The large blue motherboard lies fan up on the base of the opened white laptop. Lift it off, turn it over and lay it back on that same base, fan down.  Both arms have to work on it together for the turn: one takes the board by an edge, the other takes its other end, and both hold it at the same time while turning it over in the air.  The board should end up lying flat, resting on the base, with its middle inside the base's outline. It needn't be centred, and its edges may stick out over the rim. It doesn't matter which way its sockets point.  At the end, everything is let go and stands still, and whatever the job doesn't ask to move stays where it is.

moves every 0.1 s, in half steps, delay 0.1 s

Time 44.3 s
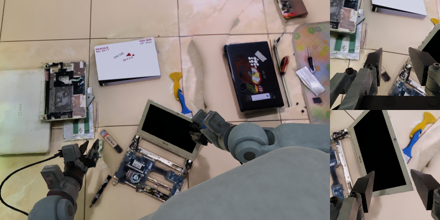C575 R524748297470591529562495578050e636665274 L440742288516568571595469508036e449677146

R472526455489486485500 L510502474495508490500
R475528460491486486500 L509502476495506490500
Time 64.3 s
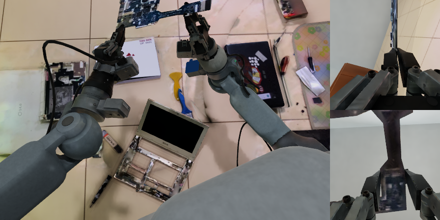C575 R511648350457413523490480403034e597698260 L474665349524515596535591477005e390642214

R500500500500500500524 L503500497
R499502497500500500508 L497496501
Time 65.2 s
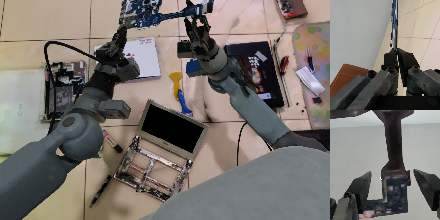C575 R513651349457412522490480402058e596699258 L474665348524516596536590476004e390642214

R540562503491508490500e498508444 L492498476
R535544503492506493500 L493502478
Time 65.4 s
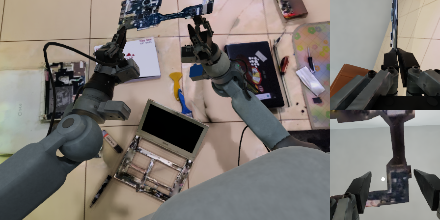C575 R517657349455415526487478403058e596699254 L474665346524515596536590476004e389641213

R526530504493506491500 L492508460
R526524504492506488500e512498464 L485512440
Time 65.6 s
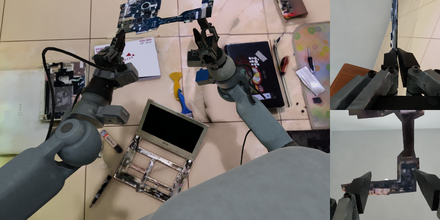C575 R519661350453417529484476404058e597699251 L473665343524515596536591477004e389640208

R531526503492506488500e508498456 L483516429
R534522507491508490500 L487520428499502502497
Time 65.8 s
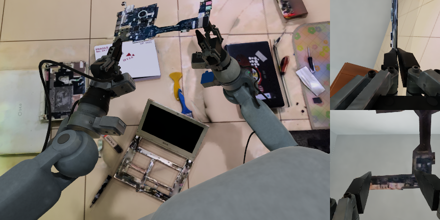C575 R522664351450420533481474405058e599699247 L471667336524515596535591477004e388638202

R531522508491508490500 L486526430499506504497
R532522506492506488500 L484532431498506506497
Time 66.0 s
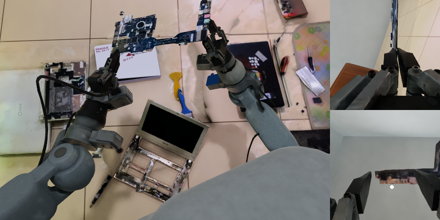C575 R525666352448423537477471407058e601698244 L470669329526515595534591476004e388634195

R531520508492506488500e510494468 L482534435498506506497
R532518510492506488500e504496467 L485540434499506504497
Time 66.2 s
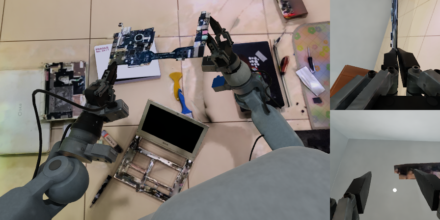C575 R528669353445427540474470408058e603697241 L469671322528516595531592475004e388631188

R535516514493508491500 L483540438498504506497
R534516513493508491500 L483546438496504505497
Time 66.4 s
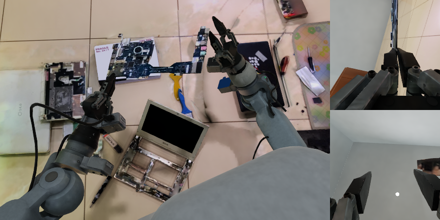C575 R531671354444430544470468410058e604697239 L467675316530517594528593475004e389628183

R534516513491506490500 L485546440497506503497
R532516512491506490500 L484552442496506505497
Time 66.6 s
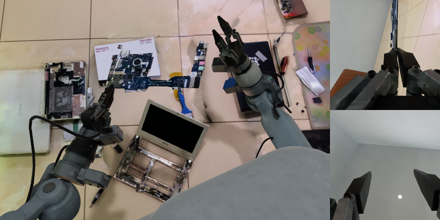C575 R535672356443433547467466412058e606695237 L467679310532517593527593474004e390625179

R531516514494506489500e506494479 L480556445497504507497
R531516514494506489500e502496479 L480556445498504506497
